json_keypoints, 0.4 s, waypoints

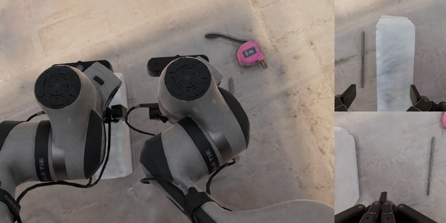R 484 -15 235, -1 2 -100, -10 -99 -2, 0. L 506 171 231, 0 1 -100, -8 -100 -1, 89. Camera 351 31 1180, 16 -3 -99, -17 -99 0
{"right": {"points": [485.1, -17.6, 354.8, 485.4, -5.3, 235.0, 483.3, -25.5, 234.6]}, "left": {"points": [506.1, 170.0, 350.8, 501.4, 116.4, 230.5, 509.7, 225.2, 231.2]}}

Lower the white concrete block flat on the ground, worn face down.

{"right": {"points": [476.9, -44.5, 354.6, 477.4, -34.2, 234.6, 475.2, -54.1, 234.6]}, "left": {"points": [505.6, 157.9, 345.7, 501.4, 103.1, 225.9, 509.2, 211.9, 225.5]}}
